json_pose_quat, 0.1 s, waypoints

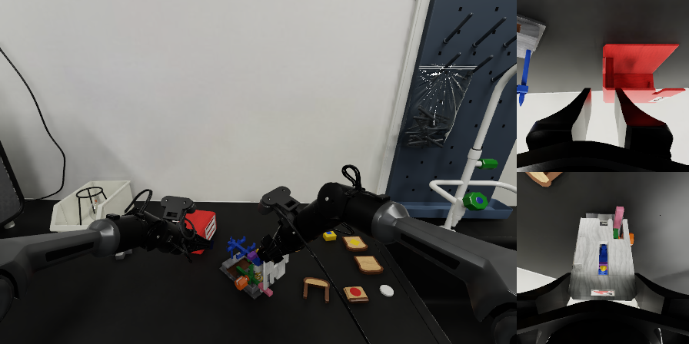R 449 -53 159, 45 45 -77, -73 69 -2, 74. L 530 169 103, 75 -15 -64, 19 98 -1, 23. Camera -1 -16 531, 92 0 -39, 0 -100 0
{"right": {"position": [0.449, -0.053, 0.159], "rotation": [0.313, -0.377, 0.863, 0.122], "gripper": 0.074}, "left": {"position": [0.530, 0.169, 0.103], "rotation": [0.421, 0.085, 0.902, -0.043], "gripper": 0.023}}

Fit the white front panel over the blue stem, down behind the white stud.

{"right": {"position": [0.450, -0.050, 0.159], "rotation": [0.317, -0.375, 0.862, 0.129], "gripper": 0.033}, "left": {"rotation": [0.422, 0.082, 0.902, -0.043]}}
